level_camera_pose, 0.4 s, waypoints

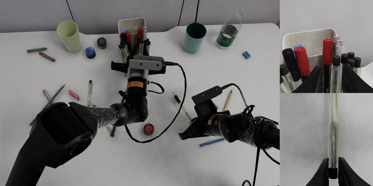R 172 790 230, -23 93 30, 89 8 44, 8. L 3 706 449, 6 11 99, 100 4 -7, 21. Camera 838, 0 92 39, 100 0 0
R543698307477593530589508544008 L501677362506511599600504493021

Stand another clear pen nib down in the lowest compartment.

R543689307479596517583508556000 L497663352514511598599500486021
